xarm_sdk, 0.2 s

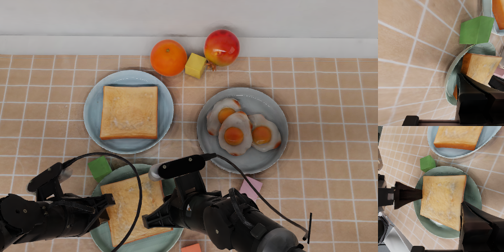R 263 33 34, 22 45 -87, 41 -85 -34, 0. L 239 152 26, 19 -41 -89, 39 -80 45, 0. Camera 157 -13 757, 34 2 -94, 5 -100 -1
right.set_servo_cartesian([262.5, 33.4, 34.4, -158.6, -21.5, 17.5])
right.set_gripper_position(0)
left.set_servo_cartesian([238.8, 152.0, 25.9, 153.0, 0.7, 25.9])
left.set_gripper_position(0)

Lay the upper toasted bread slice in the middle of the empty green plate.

right.set_servo_cartesian([263.3, 17.7, 31.8, -159.2, -20.8, 17.8])
left.set_servo_cartesian([235.7, 165.2, 26.1, 153.3, 0.6, 26.4])
